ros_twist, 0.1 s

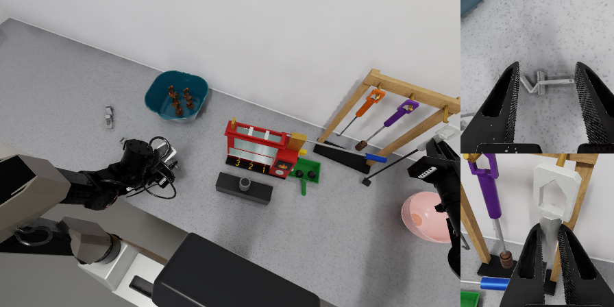R 503 -302 320, 95 22 -22, 23 -97 0, 16. L 295 289 111, 74 -3 -67, -33 -88 -33, 42. Camera 128 4 727, 38 18 -91, 42 -91 0

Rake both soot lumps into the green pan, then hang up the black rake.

right_twist: {linear: {x: -0.002, y: -0.006, z: -0.002}, angular: {x: -0.02, y: 0.02, z: 0.03}}
right_gripper: {position: 0.000}
left_twist: {linear: {x: 0.010, y: 0.117, z: -0.012}, angular: {x: -0.21, y: 0.20, z: 0.32}}
left_gripper: {position: 0.042}
